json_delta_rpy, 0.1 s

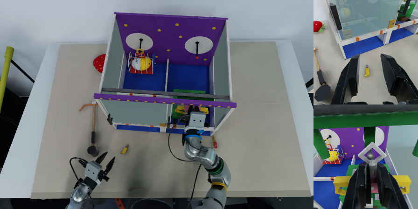R 396 -144 262, 99 -11 -13, -11 -99 -1, 13. L 232 181 170, 83 -49 -27, -51 -86 -2, 31. Camera 75 -10 1044, 39 1 -92, -2 -100 -1

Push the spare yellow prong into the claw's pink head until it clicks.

{"right": {"position": {"x": 2.6, "y": -0.1, "z": -1.3}, "grip": 0.00}, "left": {"grip": 0.39}}
